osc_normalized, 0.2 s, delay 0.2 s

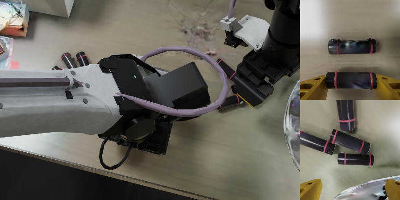R 361 -157 61, -11 -9 -99, 81 -59 -4, 73. L 235 43 32, 24 0 -97, -2 -100 -1, 51. Camera 2 0 703, 40 5 -92, 21 -98 4

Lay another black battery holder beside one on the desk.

[-0.001, -0.003, 0.000, 0.003, 0.000, -0.005, -0.57, 0.001, -0.004, 0.002, 0.000, 0.000, 0.000, 0.16]
